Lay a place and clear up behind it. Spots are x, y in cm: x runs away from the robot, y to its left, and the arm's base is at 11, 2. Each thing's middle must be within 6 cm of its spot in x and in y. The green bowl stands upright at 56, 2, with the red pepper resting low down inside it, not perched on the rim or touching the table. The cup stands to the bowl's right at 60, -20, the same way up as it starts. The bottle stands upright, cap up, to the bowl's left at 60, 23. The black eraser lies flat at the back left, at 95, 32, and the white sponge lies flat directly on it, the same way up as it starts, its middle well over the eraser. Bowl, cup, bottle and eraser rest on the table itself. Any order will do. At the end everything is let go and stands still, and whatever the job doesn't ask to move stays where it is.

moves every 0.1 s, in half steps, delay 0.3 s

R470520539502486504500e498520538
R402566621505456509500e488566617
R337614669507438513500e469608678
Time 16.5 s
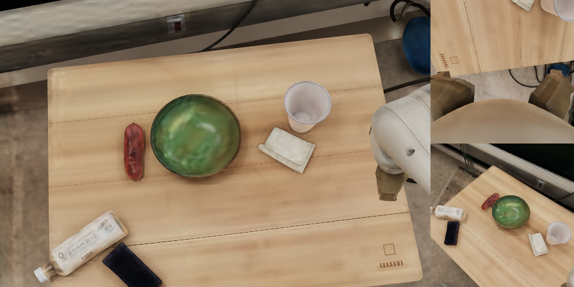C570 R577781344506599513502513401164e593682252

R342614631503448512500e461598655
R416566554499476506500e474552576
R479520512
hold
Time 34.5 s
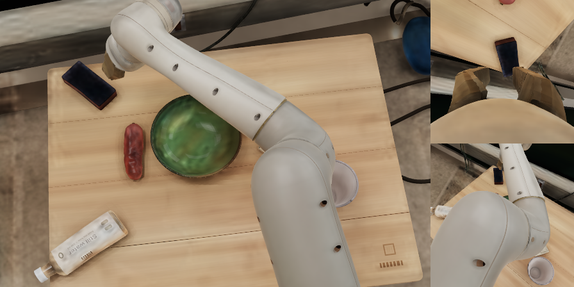C570 R442795398466593511576521562055e528719318

R625542492478508504500e573520495
R729574478459518506500e634540483
R797586461450524513500e676554467
R695552475471518511500e619534472
R684544464475520514500e614534461
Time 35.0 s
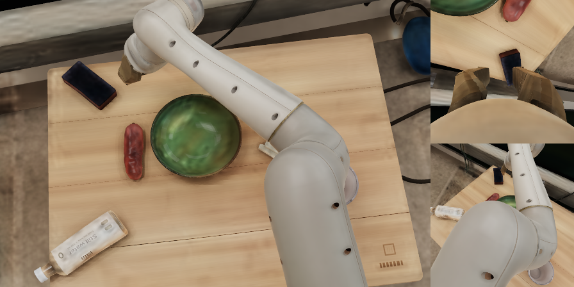C570 R456800395463593500576530557055e536721317

R677534433468514523500e621538452
R668534448476516516500e605534454
R576516479491510507500e549514477
R519504494
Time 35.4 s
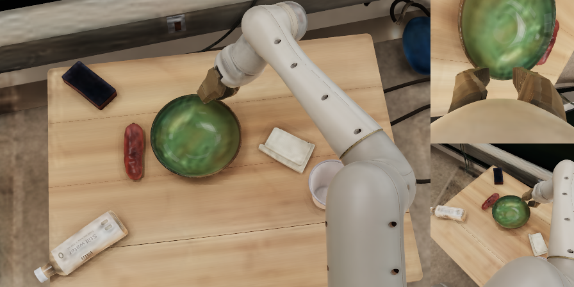C570 R497810386452586481577551539055e560728311

hold
hold
hold
R494510495
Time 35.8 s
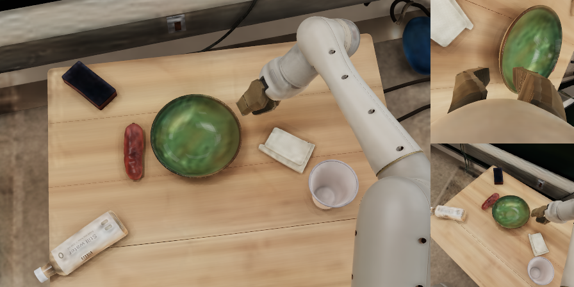C570 R512813382447582479576558531055e572732306

R489520493
R485526492
R485526492
R484522494
R484522494e491498505
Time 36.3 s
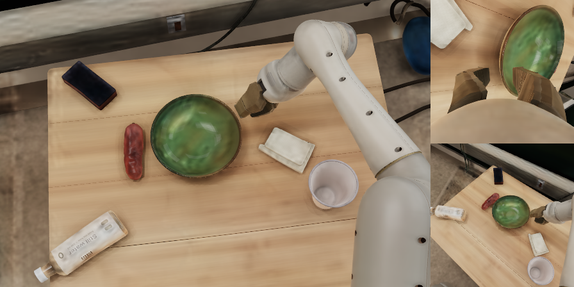C570 R511815381447582478576557531055e571732306

R481524492e491498507
R483522492
R482522494
R482522494
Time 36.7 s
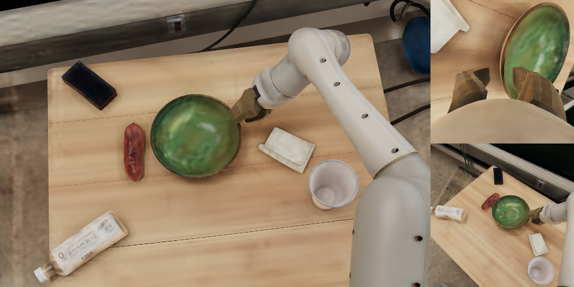C570 R508820380446582479576558530055e571734307

R484518494
R488512495
R492506497500500500460
R494502499500500500460
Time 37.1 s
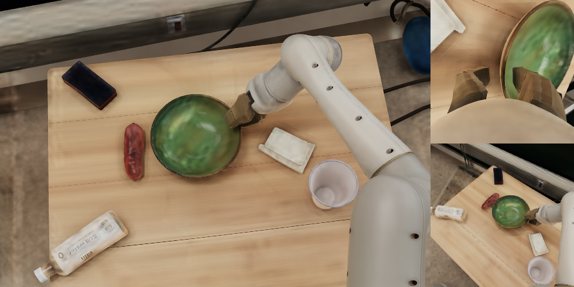C570 R506824379447582479576557531055e570735308

R496500500500500500460
R496500500500500500479
R496500500500500500490
R496500500500500500490
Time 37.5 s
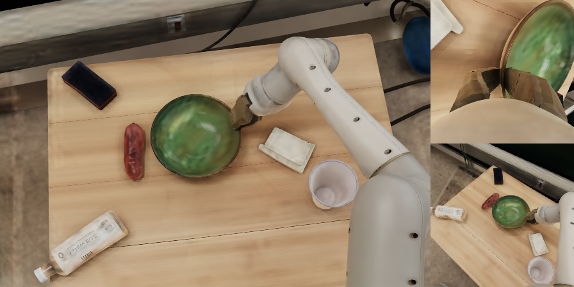C570 R505826379447582478576557531015e570735308

R496500500500500500490
R498466500
R498432500
R503404490502490502490
R510398477504482502490
R509436487502490500490
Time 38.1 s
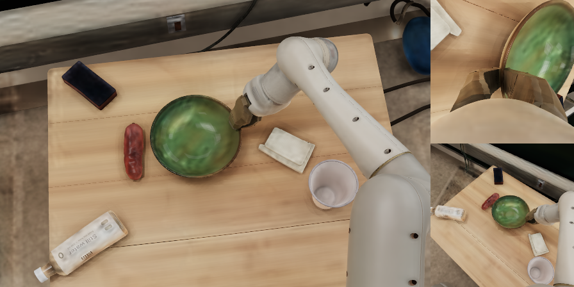C570 R504823378448582478576557530010e570733307

R506470501
R504490502
R502490502
R502490502
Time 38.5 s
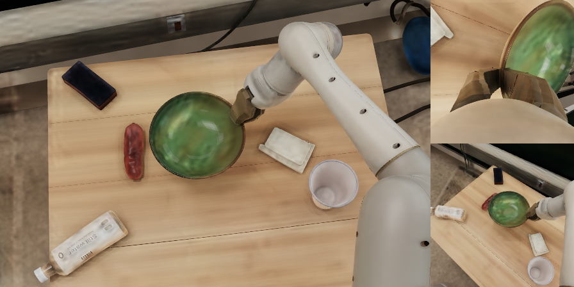C570 R505810374449582474574557537010e571726305

R502490502
R502492502
R504496502
R502498502
hold
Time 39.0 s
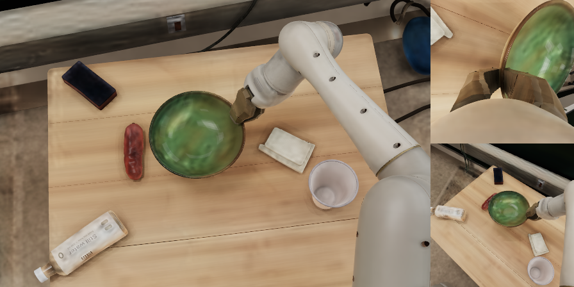C570 R505809374449582474574557537010e571725305

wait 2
R505504486502494500490e507496495
R515516447502480500490e520488484
R530530400500464498490e535480471
R543536370498454498490e544474462
R548534360498454500490e546472456
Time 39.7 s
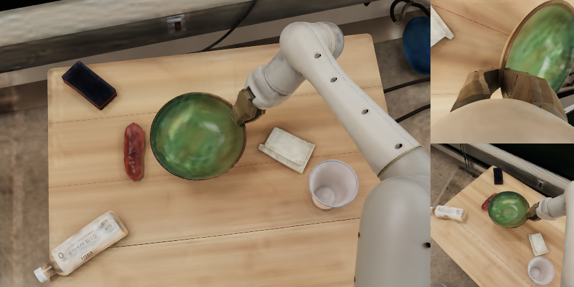C570 R506810372450582473572557540010e572724304

R544526376498462500490e542474460
R532514419498476500490e527482472
R515504467500490500490e511492487
R503500492
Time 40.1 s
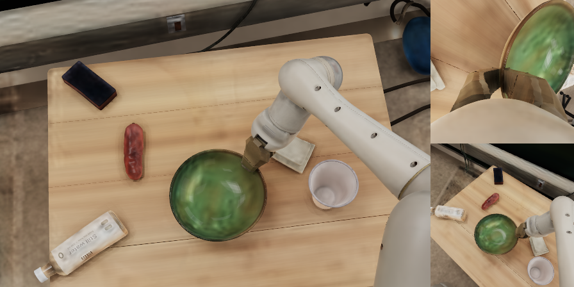C570 R514817346462582458555557560010e579720298

hold
R498502498
R498502498
hold
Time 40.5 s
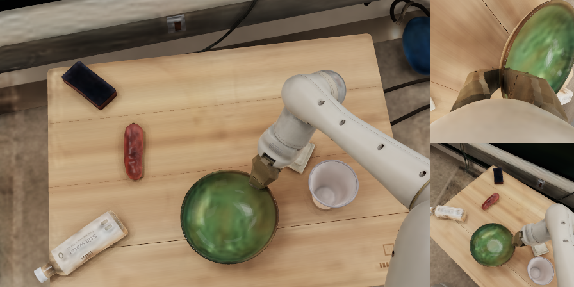C570 R517818339465582455551557564010e583718294

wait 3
R498514498
R500526498
R500530498
R500532500
R500522500
R500514502
R500512502e491496507
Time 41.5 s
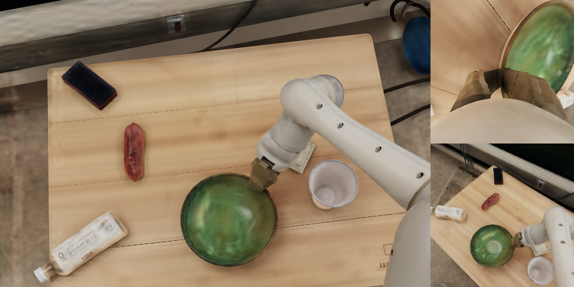C570 R517822338465582455551557565010e583720295

R500508502500500500536e491494507
R500500500500500500536
R504502502500500498526
R504504500500500498506
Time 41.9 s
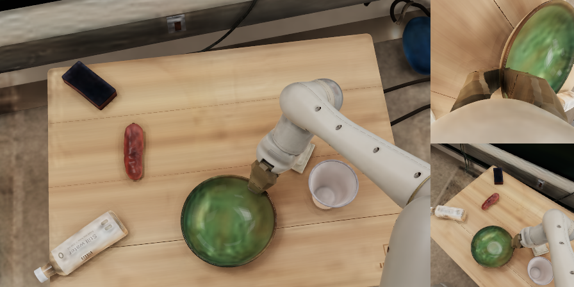C570 R516825338464582455551558564015e582721296

R504504500
R504504502
R504502502
R513478515
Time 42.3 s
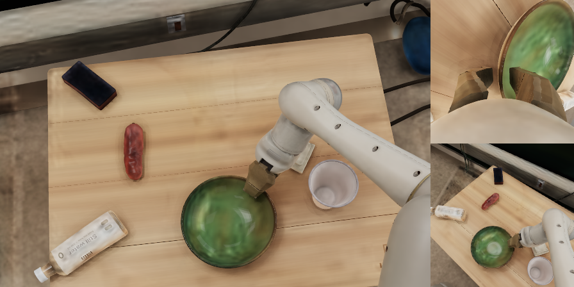C570 R516825338465582454550558564045e581721297

R523452528
R528430541
R532420545
R524416545510502499540e487442487
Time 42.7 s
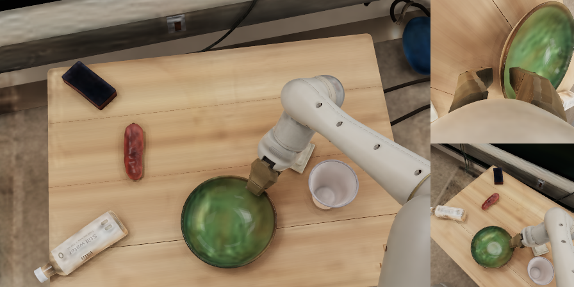C570 R518822340465582454551558564045e581719296

R516416542520502500540e490426475
R508444523514500497540
R503480506504500498529
R500500500500500500516
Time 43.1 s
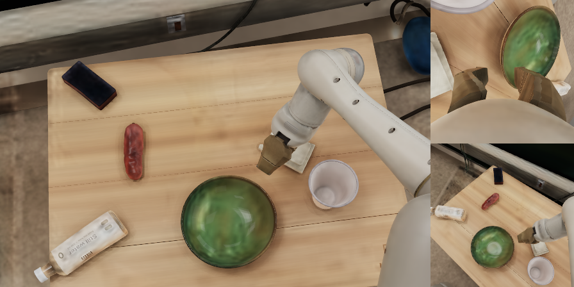C570 R524807348464584458551555566070e580712295

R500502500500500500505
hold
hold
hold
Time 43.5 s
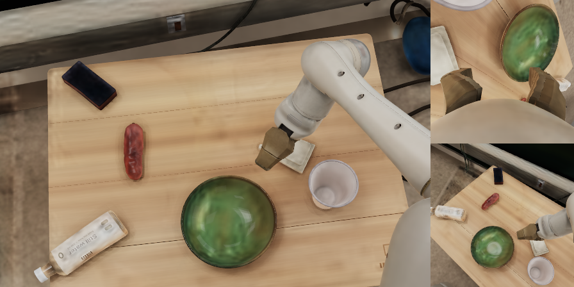C570 R524802350465586462552552568109e579707293

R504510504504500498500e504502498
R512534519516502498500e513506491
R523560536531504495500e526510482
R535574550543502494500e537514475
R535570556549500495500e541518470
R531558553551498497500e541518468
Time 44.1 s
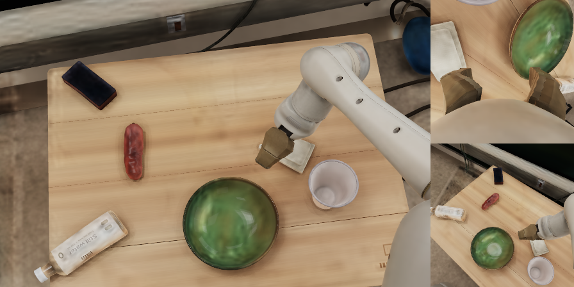C570 R526807354467590471553544573109e581707292

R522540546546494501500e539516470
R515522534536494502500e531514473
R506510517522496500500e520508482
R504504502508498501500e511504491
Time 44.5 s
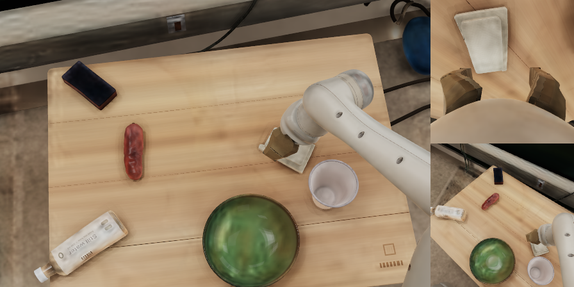C570 R531820368470595505553512584109e587710287

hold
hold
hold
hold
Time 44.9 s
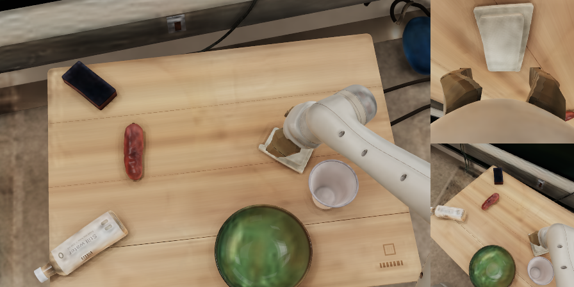C570 R532822371469594518550500587109e591712284

R500512500
R498524500
R498530500
R498532500
R498532502
R498532502
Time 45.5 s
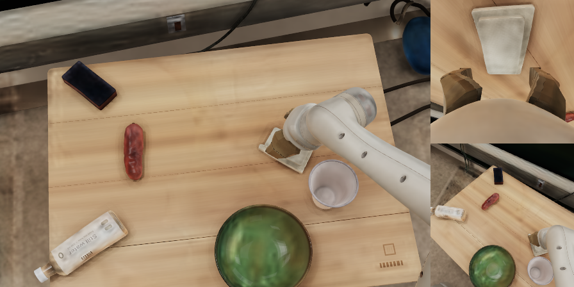C570 R532825371469593518550500587109e591714285

R498520500
R498512500
R500512502
R500510500500500500460
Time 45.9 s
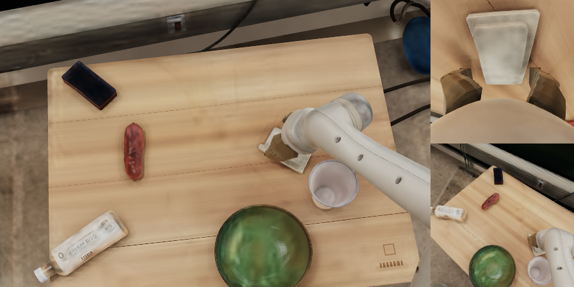C570 R532831371469593518550500587109e591717286

R500504500500500500460
R502500502500500498460
R502500502500500498460
R500500500500500500460
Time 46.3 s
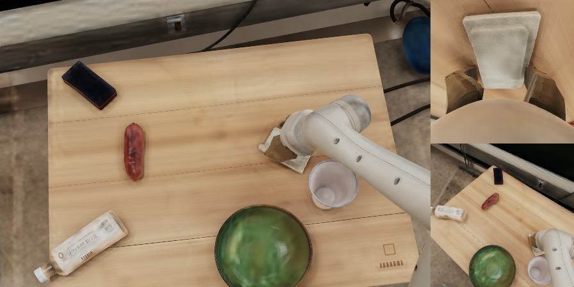C570 R531833371468593518550501587084e591718287

R500500500500500500460
R500466500
R500432500
R487410509500508498490
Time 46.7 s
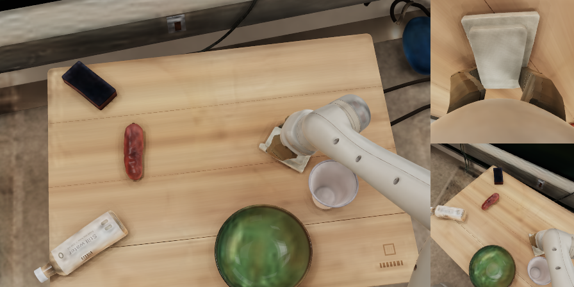C570 R531833371469593518550500587075e591717287

R475408514497518494490
R475442510498510496490
R483478506
hold
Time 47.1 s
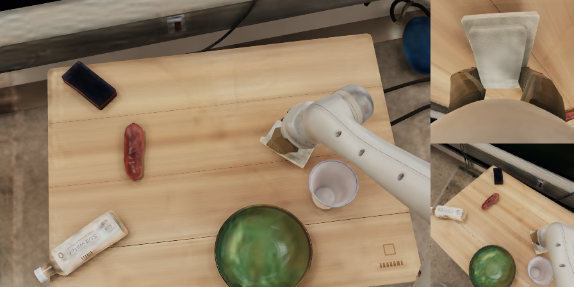C570 R531821371471594517555502583074e590711285

hold
R489500509e493502507
R465500533e473510531
R427504563500502502490e446522561
R385510585498502502490e415534588
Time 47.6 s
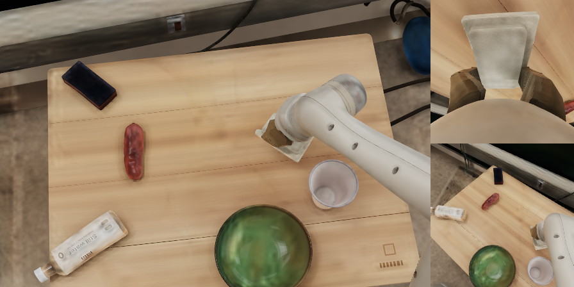C570 R528815373473595518557501582074e586707286

R348514598498502502490e383546605
R313516602e355552610
R286520596498498500490e329558606
R261520581498500500490e310562594
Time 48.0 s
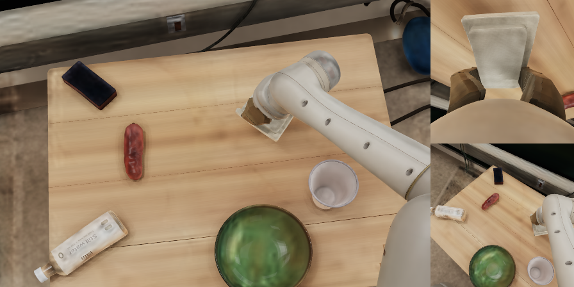C570 R514815388473594519560501580074e574712298

R245520559e298564575
R245518535502496500490e298562553
R256516512e306556531
R279512496502496500490e322552513
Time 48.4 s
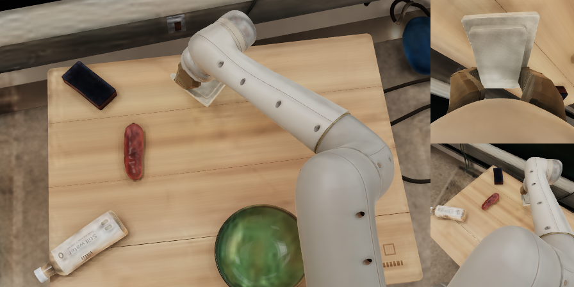C570 R474817408473594520563502578074e542723316

R311508485e349544499
R353508478e386534493
R409506481502498500490e432522493
R461506488e474510495
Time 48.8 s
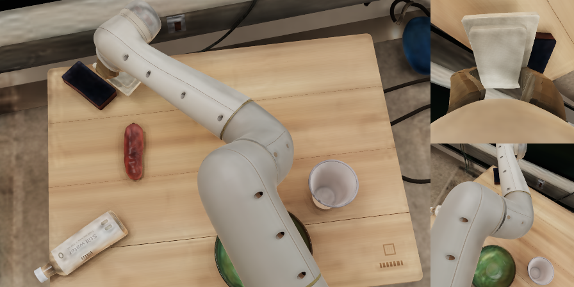C570 R430817413472594521563501578074e507733323

R492504497
hold
hold
hold
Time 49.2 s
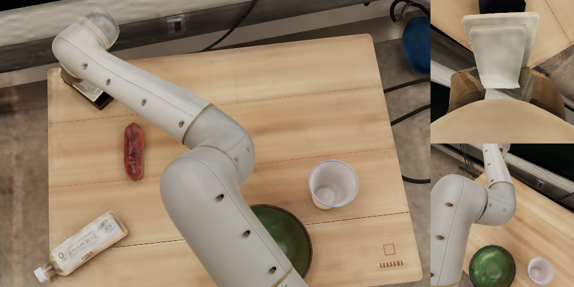C570 R415818410472593522562500579074e494737322

hold
R500512498
R498524498
R500532498
R500532500
R500522500
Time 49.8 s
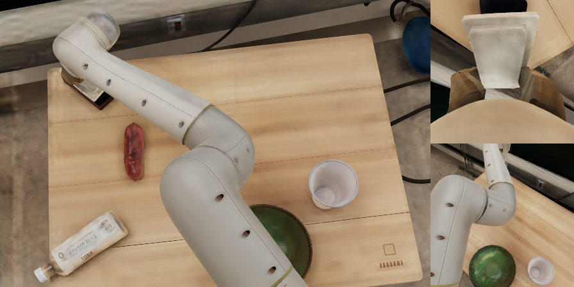C570 R415819410472593522562500579074e494738322

R498516500
R500508500500498500529
R500504500500498500529
R500500500500500500522
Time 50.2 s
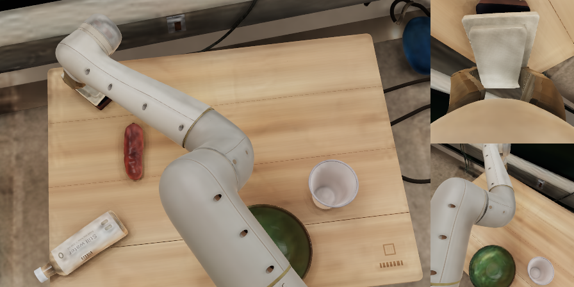C570 R415824410472593522562500578073e493741322

hold
hold
hold
hold
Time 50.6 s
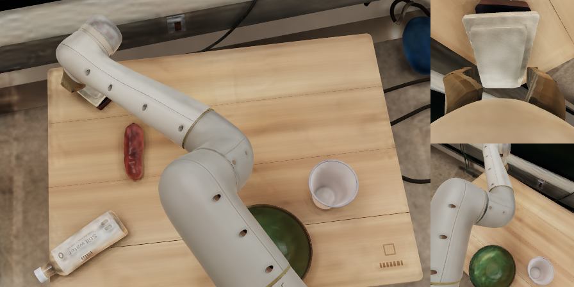C570 R415825410472593522561500579101e493741322

R500464500
R500428500
R512404497496496498460
R527406489491490493460
R520440498494494495470
R504476504500500500489
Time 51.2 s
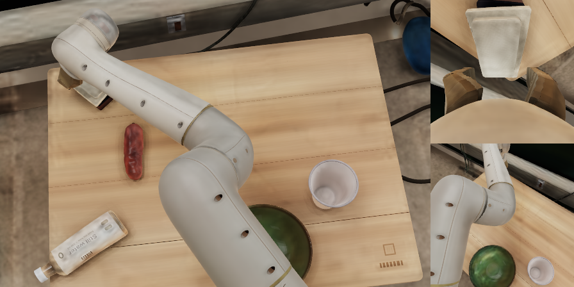C570 R415817409473594520561501580093e493737322

hold
hold
hold
R515502495498496498500e510496501
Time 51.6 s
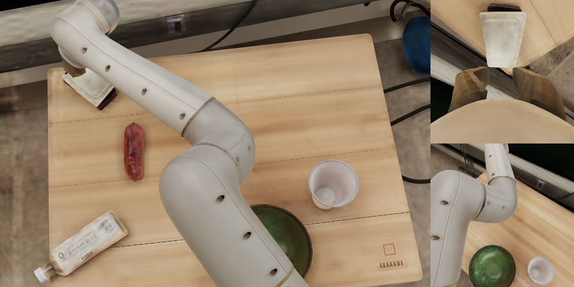C570 R418808408475595516558502581056e494732321

R556510483492490495500e540486504
R620520468483484490500e584472506
R680524451477480486500e622460504
R724522430471476485500e653450495
R751516398465474489500e675444481
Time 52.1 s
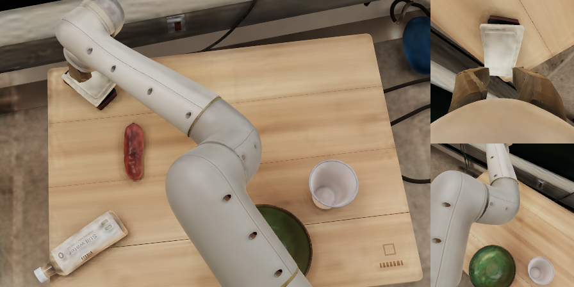C570 R424810404476597509552504585055e500730321

R768510373463474490500e684440464
R764500349458474496500e682440447
R745490335458478500500e669442434
R719482337462482502500e650446426
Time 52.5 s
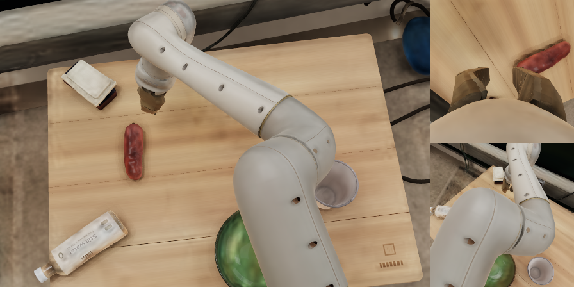C570 R467817383487598482533521592055e528721319

R680478349467488507500e626454428
R632478380475494508500e592464439
R581484428486496503500e556478459
R535492473e524492482
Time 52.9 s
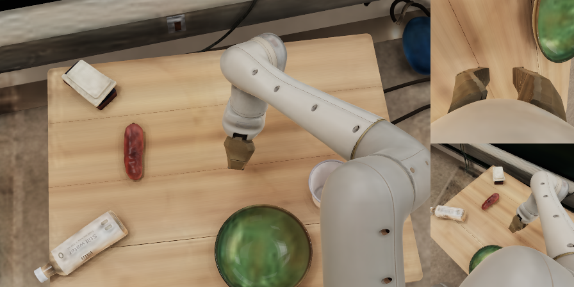C570 R512816348493587451515549586055e558711308

R509496495
hold
hold
hold
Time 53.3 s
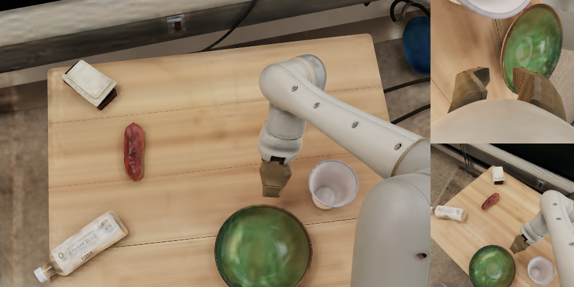C570 R525813335493582443512557581055e569707301

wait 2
R499510492
R497520486
R498524484
R498526484e487492505
R500524484e483490506
R497520488
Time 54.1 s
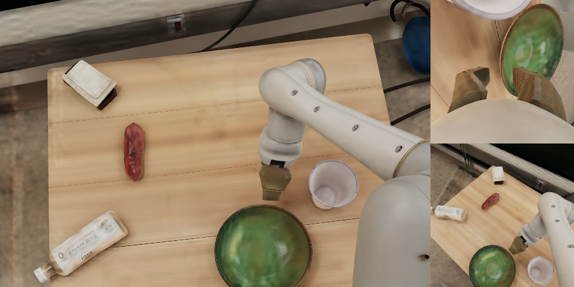C570 R525815333493582444511557581055e569707300

R495522485
R496524483
R496526482
R497524486
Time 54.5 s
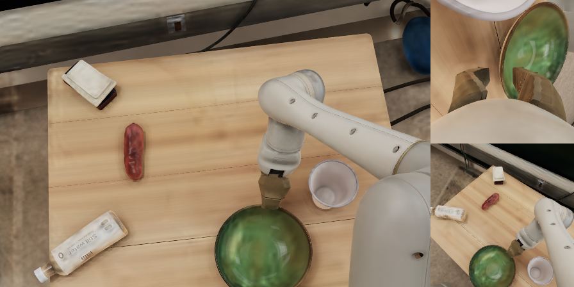C570 R525820330493582444511557581055e568706301

R499518488e491498505
R499514492e489496505
R498506498500500500460
R498502500500500500460
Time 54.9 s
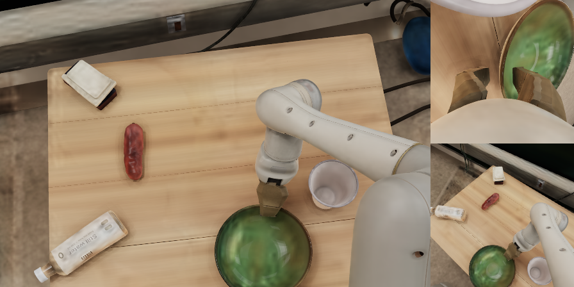C570 R525824327493582443511557581055e568707301

R500502500498500500460
R500502500500500500479
R498500500500500500490
R498500500500500500490
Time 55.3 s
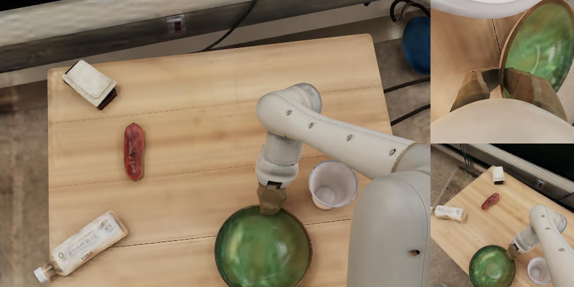C570 R525825326492582443511557581015e567707302

R498500500500502500490
R498466500
R498432500
R490410517502510500490
R485410531502520500490
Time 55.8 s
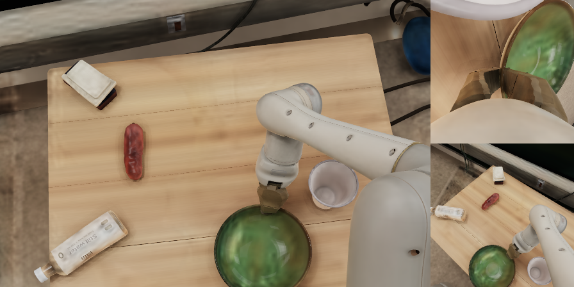C570 R525825326492582443512557581010e567706301

R490444523502512500490
R499480510e493482493
R504496502e494490497
R498496500
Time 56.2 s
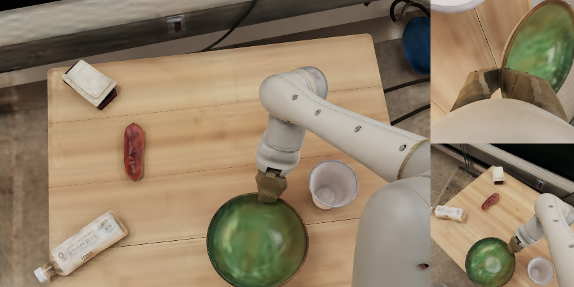C570 R522810329488582444518557580010e568699298

R498496500
R498496500
R498496500
hold
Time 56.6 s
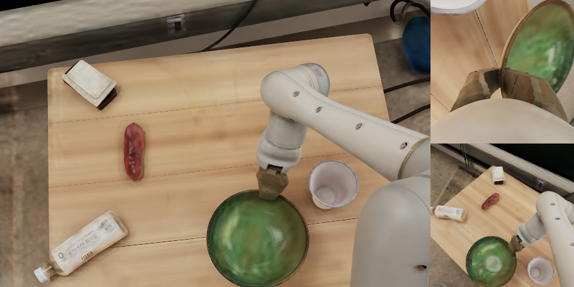C570 R523809329488582444519557580010e567697297

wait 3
R498506504500506500490e508508499
R489520511502518500490e526532501
R484536523502532500490e548560499
R483544528500544502490e563580496
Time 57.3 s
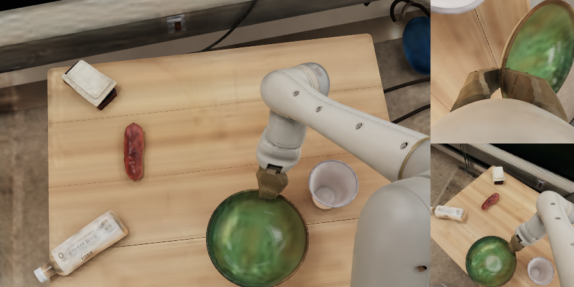C570 R522809329488582444519557580010e568698297

R487542531498550504490e565586488
R495534530498546504490e560578484
R500524522498532504490e541554488
R503512508498514504490e519526494
